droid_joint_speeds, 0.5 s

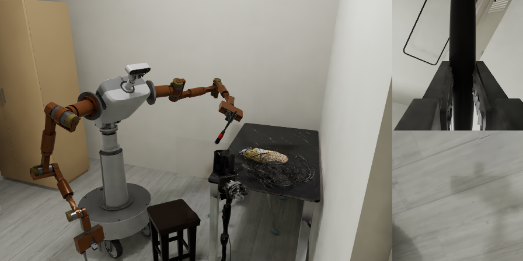R joints 116 -89 -68 -78 11 52 -8, 392 -428 -340, 12 0 -99, 1 -100 0, 84. L joints -18 -5 -12 -113 0 -19 72, 758 391 353, 54 -81 -24, 67 58 -46, 10. Base. Camera 1726 -1078 920, -61 72 -34, 76 65 0

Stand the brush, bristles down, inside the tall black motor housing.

[0.00, 0.00, 0.00, 0.00, 0.00, 0.00, 0.00, 0.00, -0.17, 0.14, -0.03, 0.08, 0.74, -0.52, 0.43, 1.00, 0.000, 0.000, 0.000]
